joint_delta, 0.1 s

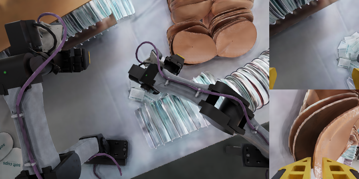R joints 60 142 113 -69 58 10, 344 13 63, 70 -47 -53, 43 -32 85, 9. L joints 11 78 97 -83 6 10, 276 345 309, 45 -2 -89, -2 -100 1, 93. Camera 39 21 932, 21 18 -96, 4 -98 -18

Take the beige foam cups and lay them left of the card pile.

R521387347689624345491 L412517508496500457500
